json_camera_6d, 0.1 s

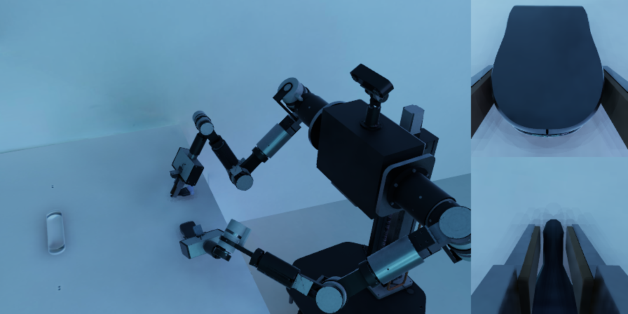R -238 139 1965, -44 85 29, -47 -50 73, 15. L -148 280 1773, -37 -3 93, 90 -25 35, 56. Base. Camera 1255, 0 -83 -56
{"right": {"position": [-0.238, 0.139, 1.965], "rotation": [-0.764, -0.183, -0.618, -0.470, -0.498, 0.729], "gripper": 0.015}, "left": {"position": [-0.148, 0.280, 1.773], "rotation": [-0.220, -0.968, -0.125, 0.902, -0.250, 0.352], "gripper": 0.056}, "base": [0.000, 0.000, 0.000]}

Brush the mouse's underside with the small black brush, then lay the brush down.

{"right": {"position": [-0.232, 0.133, 1.933], "rotation": [-0.739, -0.205, -0.642, -0.488, -0.495, 0.719], "gripper": 0.000}, "left": {"position": [-0.148, 0.280, 1.773], "rotation": [-0.220, -0.968, -0.124, 0.902, -0.250, 0.352], "gripper": 0.050}, "base": [0.000, 0.000, 0.000]}
